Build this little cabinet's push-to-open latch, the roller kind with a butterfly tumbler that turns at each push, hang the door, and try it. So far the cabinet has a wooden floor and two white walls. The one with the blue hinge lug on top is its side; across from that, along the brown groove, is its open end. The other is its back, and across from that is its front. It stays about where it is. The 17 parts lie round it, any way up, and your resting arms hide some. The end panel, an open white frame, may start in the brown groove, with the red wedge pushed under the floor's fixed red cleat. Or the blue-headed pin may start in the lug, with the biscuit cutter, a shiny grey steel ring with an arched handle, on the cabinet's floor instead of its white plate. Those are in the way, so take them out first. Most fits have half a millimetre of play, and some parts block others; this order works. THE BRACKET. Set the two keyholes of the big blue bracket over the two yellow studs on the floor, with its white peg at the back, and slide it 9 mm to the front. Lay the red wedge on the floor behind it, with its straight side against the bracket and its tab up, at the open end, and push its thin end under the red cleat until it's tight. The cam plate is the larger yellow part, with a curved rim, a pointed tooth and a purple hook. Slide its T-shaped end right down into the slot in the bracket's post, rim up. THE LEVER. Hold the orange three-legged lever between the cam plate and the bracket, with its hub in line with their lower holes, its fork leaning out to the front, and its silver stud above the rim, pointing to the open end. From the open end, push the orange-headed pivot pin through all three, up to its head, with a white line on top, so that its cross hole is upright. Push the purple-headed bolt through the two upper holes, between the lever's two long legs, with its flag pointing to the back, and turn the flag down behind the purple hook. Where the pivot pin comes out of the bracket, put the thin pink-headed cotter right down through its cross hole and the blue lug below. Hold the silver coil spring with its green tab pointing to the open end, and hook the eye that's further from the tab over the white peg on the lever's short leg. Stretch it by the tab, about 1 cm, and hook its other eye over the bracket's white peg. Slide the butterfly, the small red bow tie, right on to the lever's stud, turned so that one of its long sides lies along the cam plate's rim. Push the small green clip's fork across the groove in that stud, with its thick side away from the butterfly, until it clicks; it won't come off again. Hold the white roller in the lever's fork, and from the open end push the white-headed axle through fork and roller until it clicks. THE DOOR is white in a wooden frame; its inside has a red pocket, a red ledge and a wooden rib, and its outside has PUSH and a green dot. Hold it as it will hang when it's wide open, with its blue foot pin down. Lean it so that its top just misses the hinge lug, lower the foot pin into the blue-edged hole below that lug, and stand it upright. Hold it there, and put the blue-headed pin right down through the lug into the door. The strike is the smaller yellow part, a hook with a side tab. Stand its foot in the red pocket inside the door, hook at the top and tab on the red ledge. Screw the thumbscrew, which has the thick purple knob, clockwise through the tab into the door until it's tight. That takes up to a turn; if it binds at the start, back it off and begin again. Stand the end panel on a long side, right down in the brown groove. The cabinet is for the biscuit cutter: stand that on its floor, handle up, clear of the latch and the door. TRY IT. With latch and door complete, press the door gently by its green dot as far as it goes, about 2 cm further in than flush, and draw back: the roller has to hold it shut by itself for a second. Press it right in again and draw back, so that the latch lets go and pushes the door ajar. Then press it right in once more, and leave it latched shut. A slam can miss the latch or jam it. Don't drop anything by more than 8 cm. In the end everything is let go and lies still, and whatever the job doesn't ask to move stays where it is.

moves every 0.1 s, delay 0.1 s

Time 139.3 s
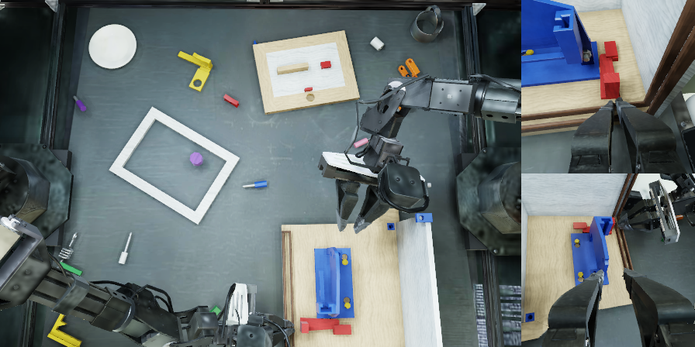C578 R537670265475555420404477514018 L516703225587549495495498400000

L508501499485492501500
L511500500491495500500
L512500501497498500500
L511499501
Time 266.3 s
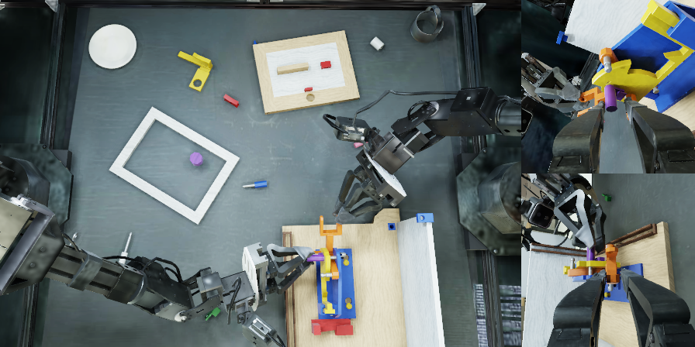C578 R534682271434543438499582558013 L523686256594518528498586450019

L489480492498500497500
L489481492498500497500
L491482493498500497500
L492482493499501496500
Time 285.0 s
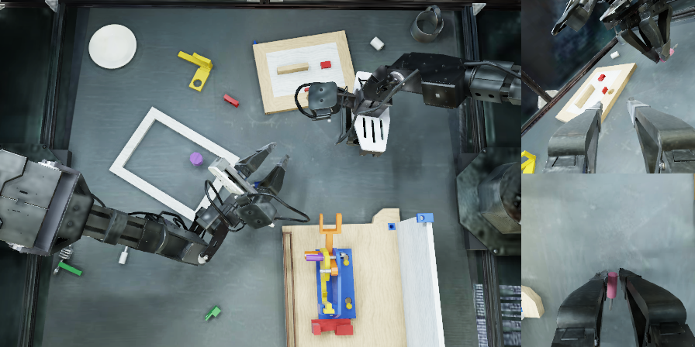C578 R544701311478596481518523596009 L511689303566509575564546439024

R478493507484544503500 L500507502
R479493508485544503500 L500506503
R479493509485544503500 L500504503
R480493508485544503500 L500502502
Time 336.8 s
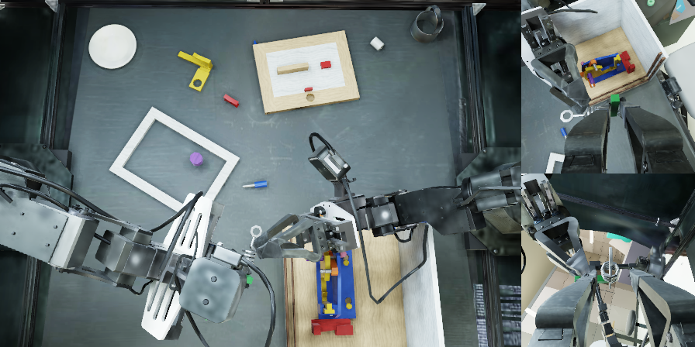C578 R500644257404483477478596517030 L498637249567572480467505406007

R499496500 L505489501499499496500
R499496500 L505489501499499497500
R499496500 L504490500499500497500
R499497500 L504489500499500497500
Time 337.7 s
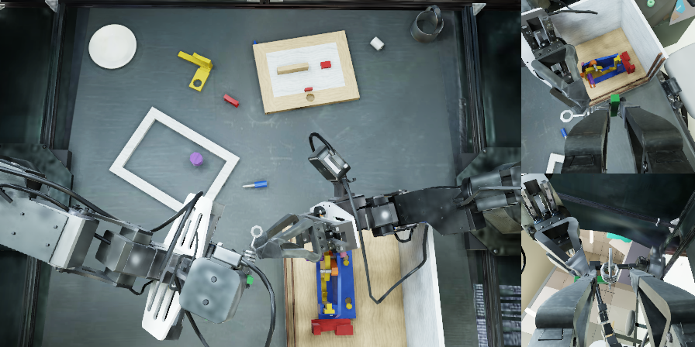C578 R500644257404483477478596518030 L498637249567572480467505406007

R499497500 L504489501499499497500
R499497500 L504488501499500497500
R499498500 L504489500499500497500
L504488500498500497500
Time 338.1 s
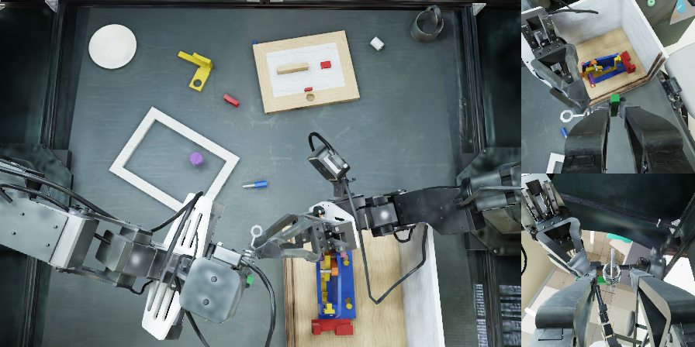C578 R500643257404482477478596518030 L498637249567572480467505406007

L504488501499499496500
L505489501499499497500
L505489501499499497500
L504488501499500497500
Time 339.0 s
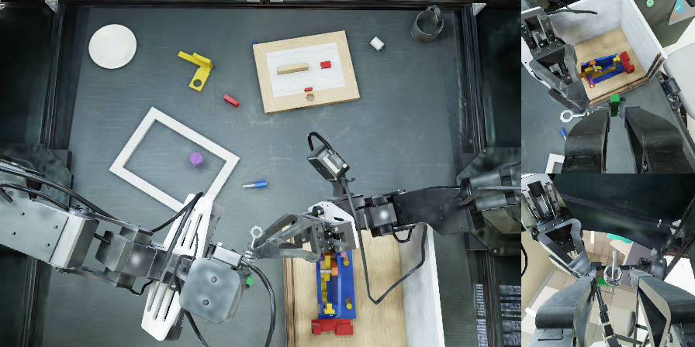C578 R499643257404482477477596518030 L498637249567572480467504406007

R492500498 L504489502499499497500
R495500498500499500495 L504489501499499497500
R498501498500499500495 L504489501499500497500
R499501500500499500490 L504488501499500497500
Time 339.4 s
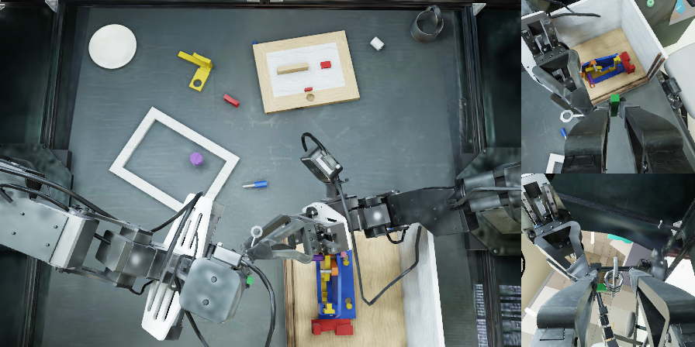C578 R497642257405482477477596518028 L498637249567572480467505406007

R499501499500499500490 L504488502499499497500
R499500500499500500490 L505489501499499497500
R500500500499500500490 L505489501499499496500
R500500500499500500495 L505489502499499496500
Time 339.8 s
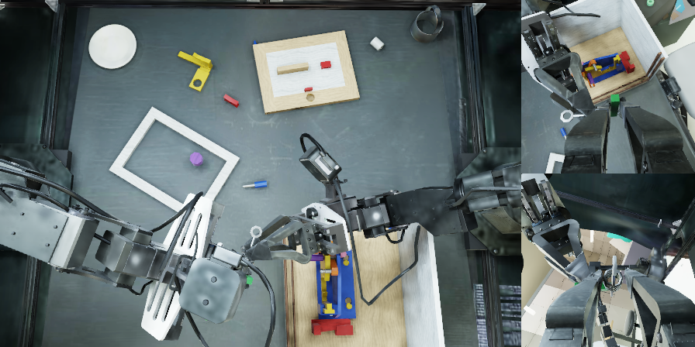C578 R497643256405482476477595519020 L498637249567572480467505406007

R500500500499500500495 L505489501499500497500
R500500501499500500495 L505489501499500497500
R500500501499500500505 L505489501499499496500
L505489501499500496500
L505489501499500497500
L505489501499499497500
L505490501499499497500
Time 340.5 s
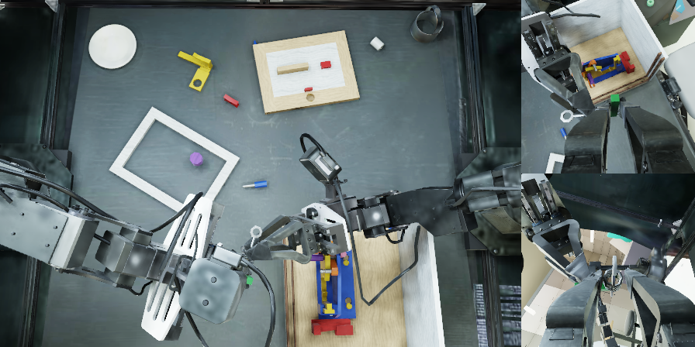C578 R497643256405482476477595519020 L498637249567572480467505406007

L504489502499500496500
L504489501499500496500
L505489501499499497500
L504489502499499497500
L504489502499500497500
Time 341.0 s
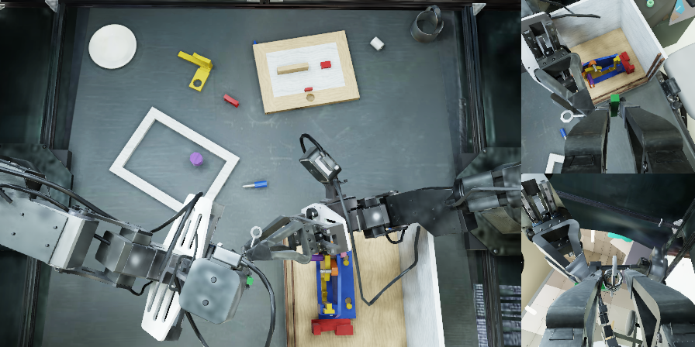C578 R497643256405482476477596518020 L498637249567572480467504406007

L505489501499500497500
L504489502499499497500
L505490502499499497500
L504490501499500497500
L504489501499500497500
L505489502499499497500
L504490501499499497500
L504490501499500497500
L504489502499499497500
L504489501499500497500
L504490501499500497500
L505490502499499497500
L505489501499499497500
L504489501499499497500
L502495500500500498514
L499498499500500500500
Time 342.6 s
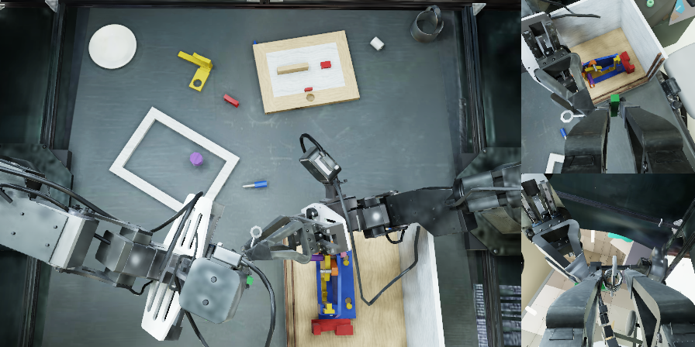C578 R497643256405482476477596518020 L498637249567572480467505406010

L499498499500500500507
L500497499
L502496499
L502496499
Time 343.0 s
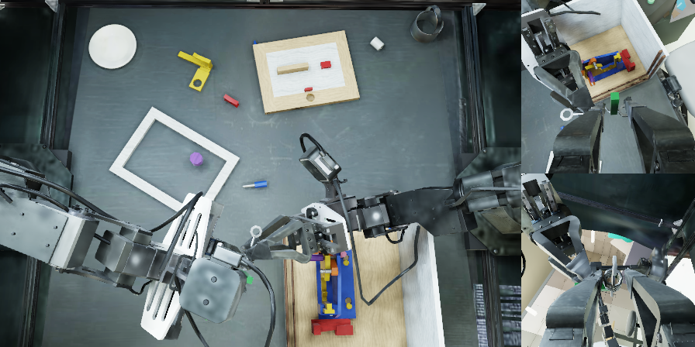C578 R497643257405481476477596518020 L498638249566573481467505406019

L502496499
L498492501
L494487502
L487478504
L482471505
L487476503499500497500
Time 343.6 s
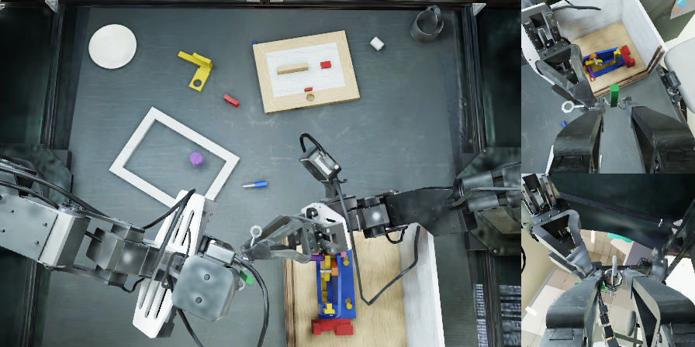C578 R497643257405481476477596518020 L494635250565574481467505406019

L494482501499500497500
L499487499499500497500
L501488499499500497500
L501488500498500497500
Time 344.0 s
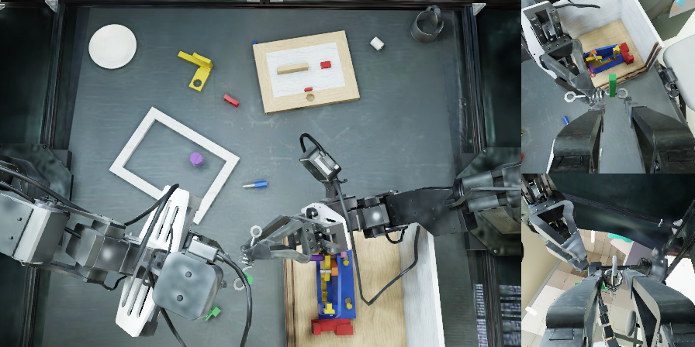C578 R497643257405481476477596518020 L492634251565574481467505406019

L501488500498499497500
L501487499498500496500
L502487500499500496500
L501488499499500497500
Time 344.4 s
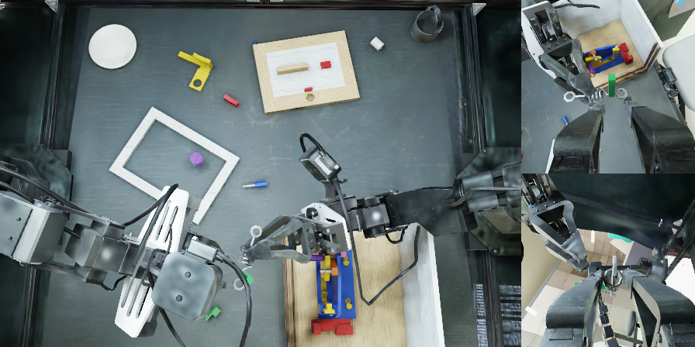C578 R497643257405481476477596518020 L492634250565574481467505406019

L501488499499500497500
L502489499499500497500
L502488500499500496500
L502488499498500496500
L502488499498500497500
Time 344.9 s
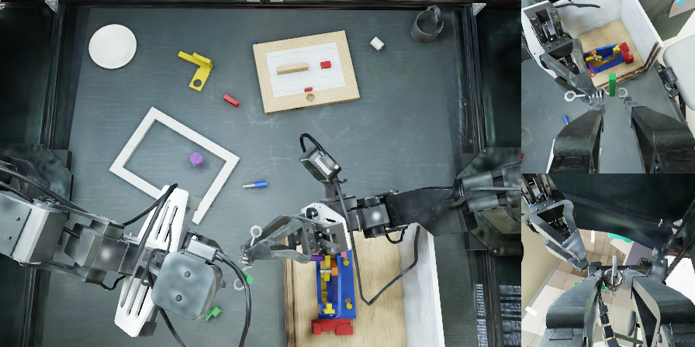C578 R497643257405481476477596518020 L492633251565574481467505406019

L502488499499500497500
L501488499499500497500
L502488499499500496500
L502488499499500496500
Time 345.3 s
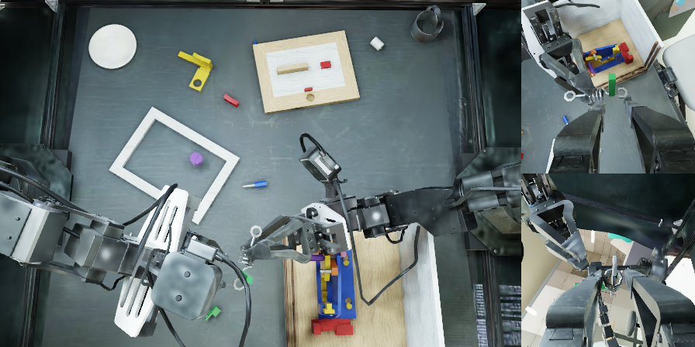C578 R497643257405481476477596518020 L492634251565574481467505406019

L502487499498500496500
L502489499498500497500
L502488500498500497500
L501488499499500497500
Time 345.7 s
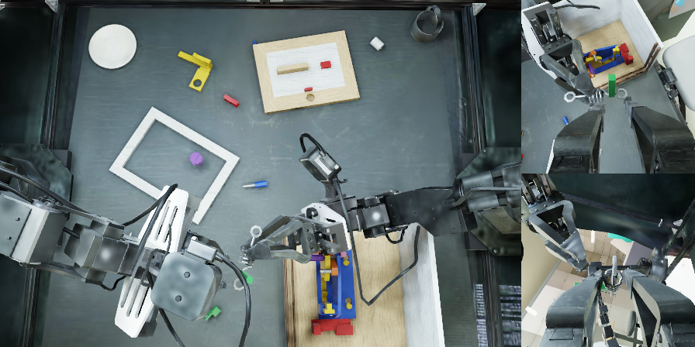C578 R497643257405481476477596518020 L492633250565574481467505406019

L501488500499500497500
L502488500499500497500
L502488500499500496500
L502488499499500496500
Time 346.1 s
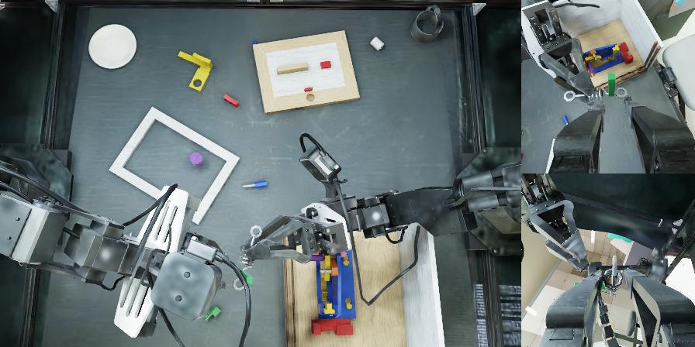C578 R497643257405481476477596518020 L492634251565574481467505406019

R490514500496500491500 L502488499499500497500
R481528501491501483500 L502489499499500497500
R472544500486502475500 L498497500501499506500
R468552500484503470500 L493505500503499515500
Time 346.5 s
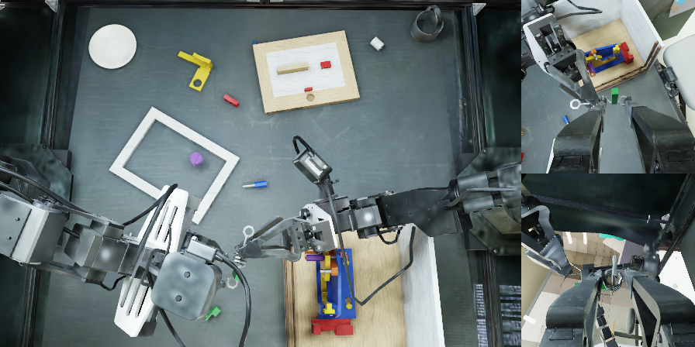C578 R493649257403493478490599511020 L492634251564575482467505406019

R471549498485503472500 L488514499506499525500
R475543497487502476500 L485520499508499531500
R484524497492501486500 L482521498508499534500
R492509498497500494500 L481521499509499534500
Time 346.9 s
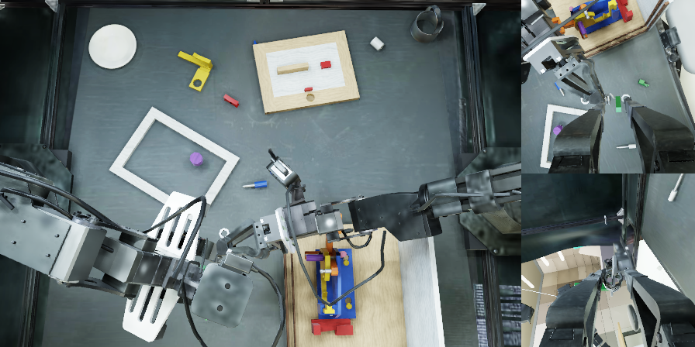C578 R484666257404520480522597494020 L486642251535593490467503406019

R497500499 L483515499507499529500
R498499499 L486512499506499524500
R498498499 L494503498503499513500
R498498500 L499496498500499504500
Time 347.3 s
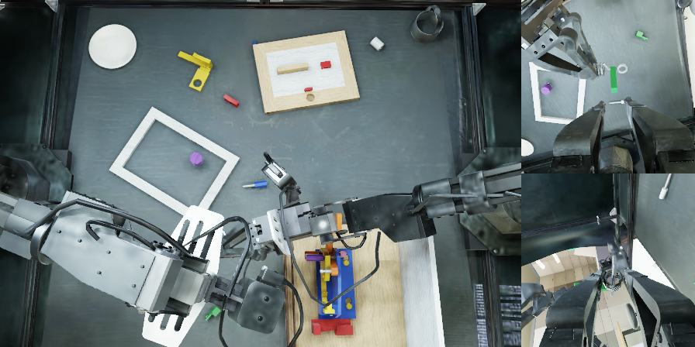C578 R483667257405523480525596493020 L480649252499600501467500405019

R498498499 L502492498
R498498500 L503492498499500497500
R498498499 L503492498499500497500
L503492498499500497500
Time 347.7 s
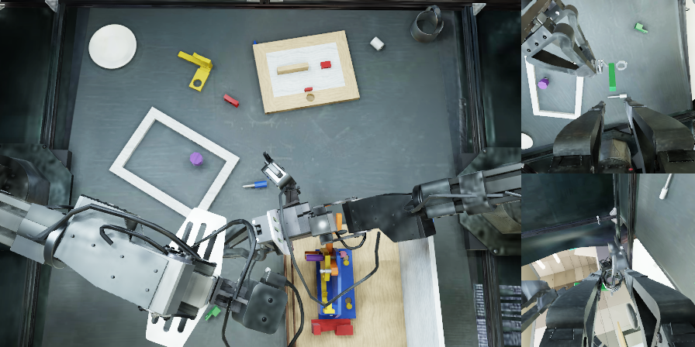C578 R483667257405523480525596492020 L479650251495600501467500405019

L504492499499500497500
L503492499499500497500
L503492499499500497500
L504492499499499497500
L503492499499500497500
L504492499499500497500
L503493499499500497500
L503493499499500497500
L503493499499499497500
L504492499499499497500
L503492499499500497500
L503493499499500497500
L504492499499500497500
L503493499
L503492498499500497500
L503493499499500497500
L503493499499500497500
L503493498499500497500
L503493498
L502500499498500495500
L501506499497501493500
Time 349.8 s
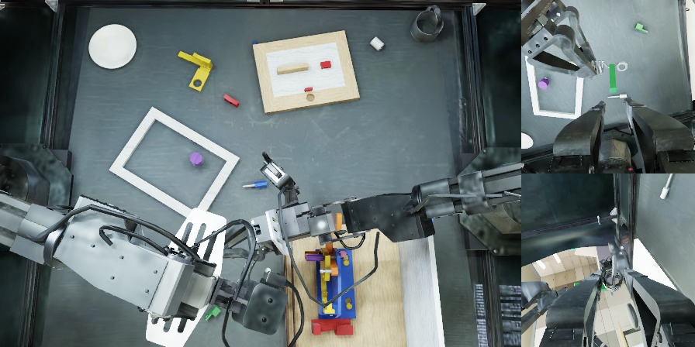C578 R483667257405523480525596492020 L479651251496600501468500405019

L499506500497502493500
L499502500497502493500
L499500500498501495500
L500499500498501495500
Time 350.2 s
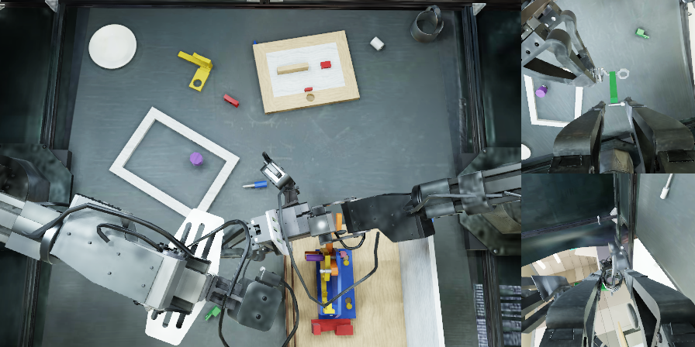C578 R483667257405523480525596492020 L479655251500600500467500406019

L501499499499501496500
L501499499499501496500
L501499499499501496500
L501497500499501496500
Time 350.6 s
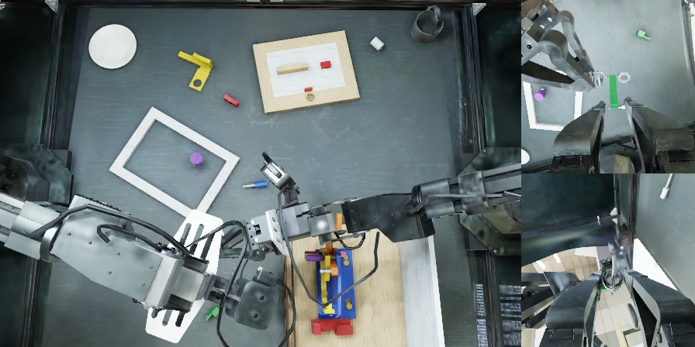C578 R483667257405523480525596492020 L479658251501600499466500406019

L501493499498501496500
L501492499498500497500
L501491499499500497500
L501491499499500497500
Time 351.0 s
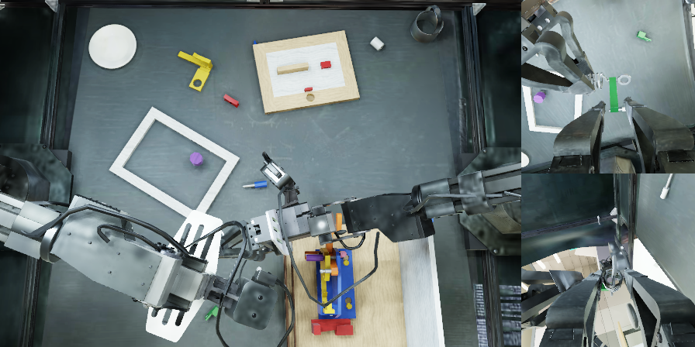C578 R483667257405523480525596492020 L479659251502600499466500406019

L501491499499500497500
L501491500499500497500
L501491500499500497500
L501491500499500497500
L501491500499500497500
L501491500499500497500
L501491500499500497500
L501491499498500497500
L501491499499500497500
L501492499
L501493499
L501493500
L501493499
L501493499
L501493499
L502494499
L502494500
L501493500
L502493500
L501493499
L501493499
L502496500499500497500
L502500500499500497500
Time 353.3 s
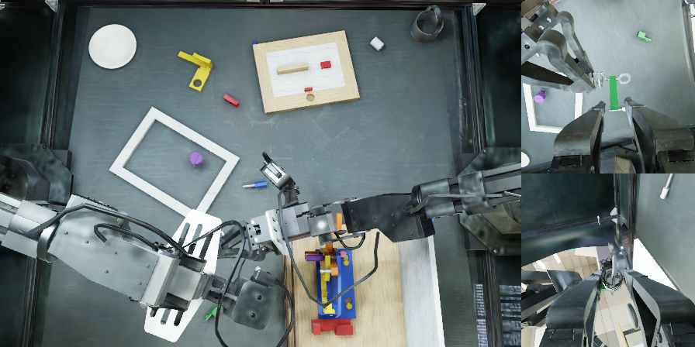C578 R483667257405523480525596492020 L479659251503600499466500406019

L502502499498500497500
L502502500499500497500
L501499499499501497500
L501497499
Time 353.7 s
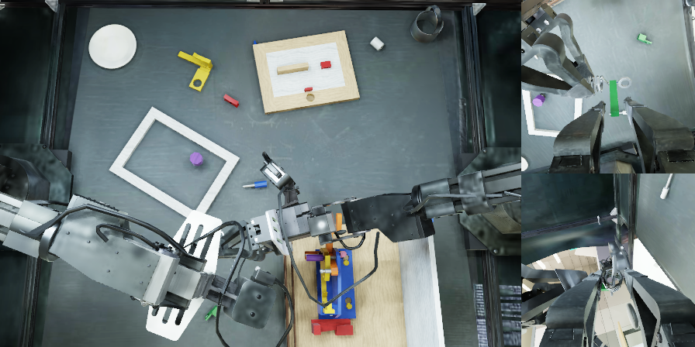C578 R483667257405523480525596492020 L479661251504600499466500406019

L501495500
L501495499
L501494499
L501494500
L501494500
L501494500
L501494499
L501494499
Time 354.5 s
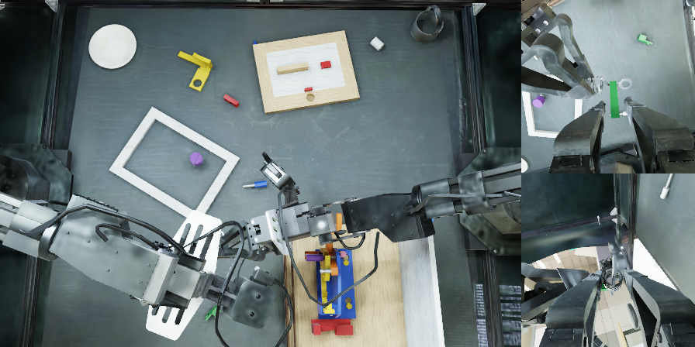C578 R483667257405523480525596492020 L479661251504600498465500406019

L501496500
L501496500
L501496499
L500496499
L501496499
L501496500
L501496500
L501497500
L501496499
L501497500
L501497500
L501497500
L501497500
L500498499
L501497499
L501500500
L501504500
L502503500
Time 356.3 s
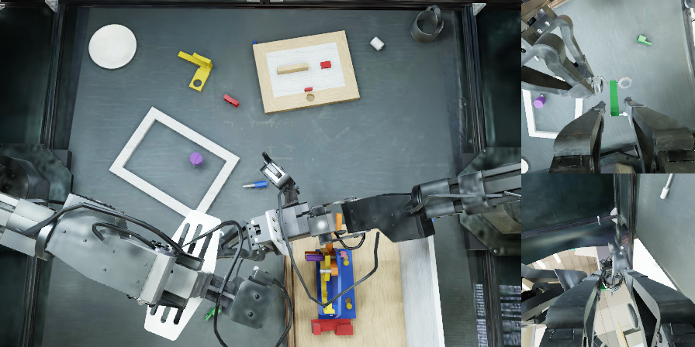C578 R483667257405523480525596492020 L479661251505600498465500406019

L501502500500500500495
L500501500500500500495
L500501500500500500492
L500501500500500500493
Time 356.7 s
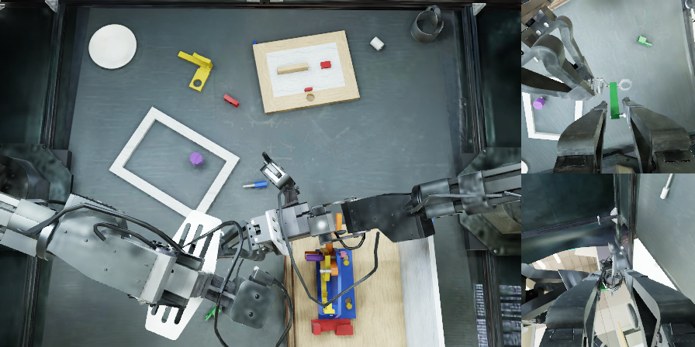C578 R483667257405523480525596492020 L479661251506600498465500406012

L501500500500500500495
L501500500500500500495
L501500500500500500495
L501500500500500500495
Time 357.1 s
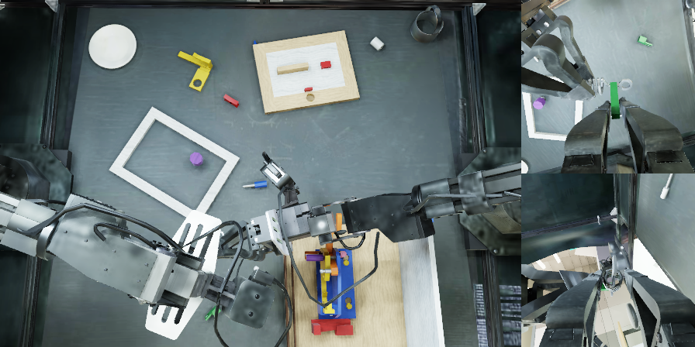C578 R483667257405523480525596492020 L479661251506600498465500406007

L501500500500500500505
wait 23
R500499501500500500514
R501501501
R501501501500500500506
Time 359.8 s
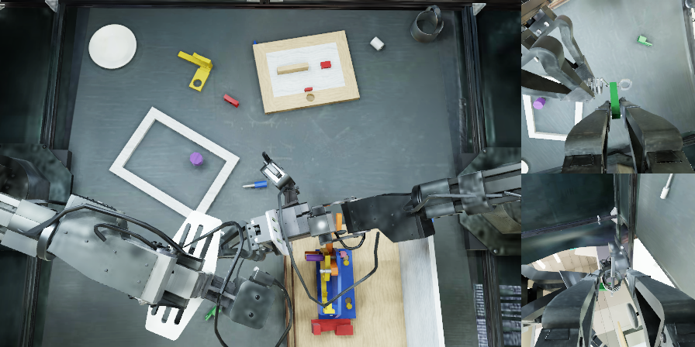C578 R483667257405523479525597492032 L479661251506600498465500406007

hold
hold
hold
hold
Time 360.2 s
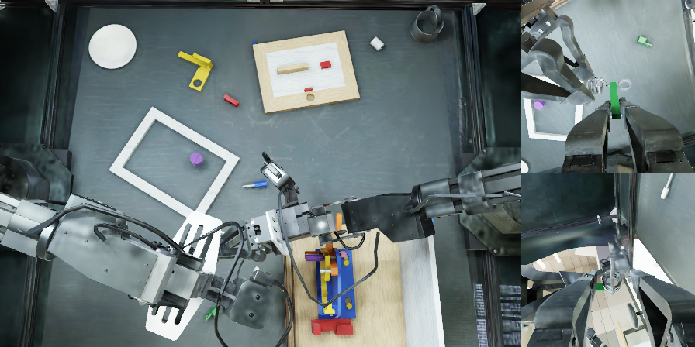C578 R483667257405523479525597492031 L479661251506600498465500406007

hold
R509499502
R516498504
R513496503
R512495503
R513496504
